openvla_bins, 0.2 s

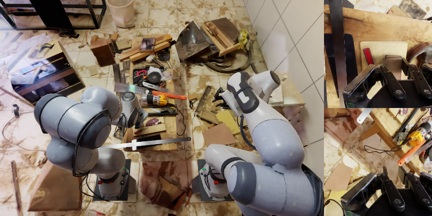R 309 -28 1001, -44 28 86, -63 -78 -7, 30. L -162 107 1170, 1 49 87, -21 -85 48, 36. Camera 1118, 0 -48 -88

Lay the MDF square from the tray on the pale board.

128 128 128 127 128 127 87 128 128 128 128 128 128 0
